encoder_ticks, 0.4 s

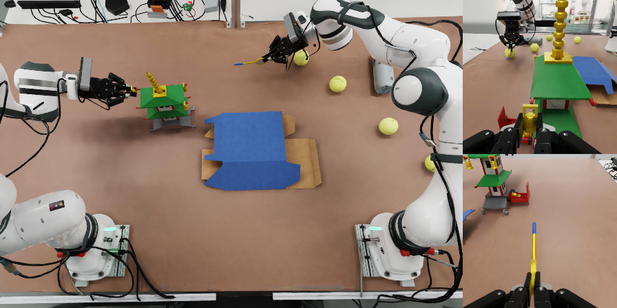R joints 3 59 24 -68 44 123 -109, 687 -111 112, -13 82 -56, 99 15 -1, 7. L joints 21 17 -10 -133 -72 107 147, 493 394 173, 9 -94 -34, -100 -9 0, 19. Camera -81 21 1039, 35 1 -94, 0 -100 -1
2082,2722,2317,1269,2545,3450,802,7,2283,2236,1938,536,1226,3261,3724,19

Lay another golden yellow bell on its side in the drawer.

2082,2722,2317,1269,2545,3450,802,0,2284,2232,1939,533,1227,3258,3724,0
